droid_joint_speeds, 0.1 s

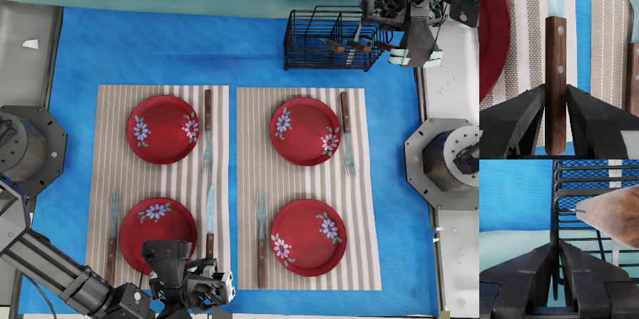R joints -55 -8 36 -8 52 -141, 272 -302 124, 21 0 -98, -1 100 0, 2. L joints -42 32 -1 37 67 -156, -219 50 51, 45 -33 -83, 3 -92 39, 13. Camera -167 14 799, 21 -3 -98, 2 -100 3

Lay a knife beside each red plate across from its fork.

[0.00, 0.00, 0.00, 0.00, 0.00, 0.00, 1.00, 0.00, 0.04, 0.04, 0.03, -0.06, -0.07, 1.00]
